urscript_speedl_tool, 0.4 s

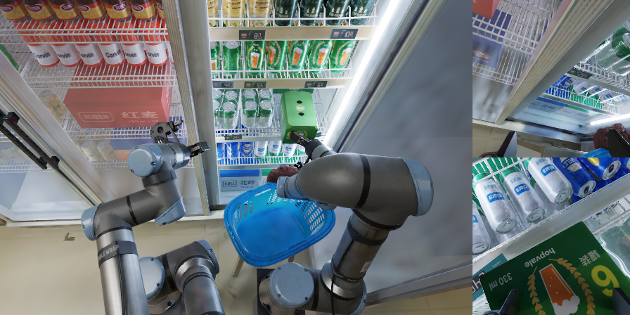R 285 924 701, -24 49 84, -87 -50 4, 88. L -128 784 518, 23 78 58, 90 -40 18, 87. Camera 984, 2 84 54, 100 -2 0

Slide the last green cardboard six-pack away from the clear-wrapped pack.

speedl(in_tool([-0.041, -0.001, 0.053, -0.05, 0.05, -0.06]), a=5) # right
rq_move(0) # right
speedl(in_tool([0.000, 0.001, -0.001, 0.00, 0.00, 0.00]), a=5) # left
rq_move(0) # left
